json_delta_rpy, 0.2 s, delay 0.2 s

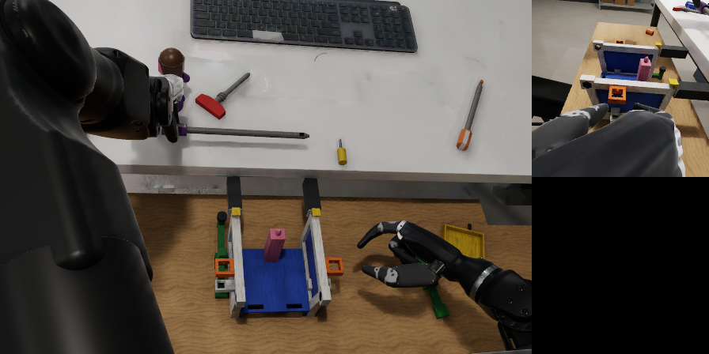R 391 -59 -6, -5 92 -40, 99 8 7, 29, tips -22 91 167, -23 139 175, -27 102 120, -46 104 116, -64 103 111. L 558 219 45, 1 -24 -97, 100 9 -1, 16, tips -5 95 163, -4 134 173, 7 99 121, 26 105 118, 44 109 116. Camera 8 192 713, 57 -13 -81, -2 -99 14

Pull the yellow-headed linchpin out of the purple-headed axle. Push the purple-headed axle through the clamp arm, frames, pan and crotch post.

{"right": {"position": {"x": -1.4, "y": 1.2, "z": -2.8}, "rotation": {"roll": 0.8, "pitch": 1.0, "yaw": 0.0}, "grip": 0.36}, "left": {"grip": 0.00}}
